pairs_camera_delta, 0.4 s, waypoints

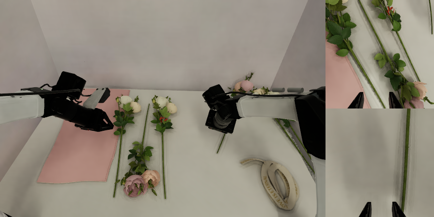R 225 70 865, 13 27 95, 93 29 -21, 27. L -192 60 736, 54 35 76, 81 4 -59, 32. Camera 691, 1 -75 -66

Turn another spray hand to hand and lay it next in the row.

R: position x=+36 y=-17 z=+10 rotation rx=+3.7 ry=+3.9 rz=+1.9 grip=+1 | L: grip=+1
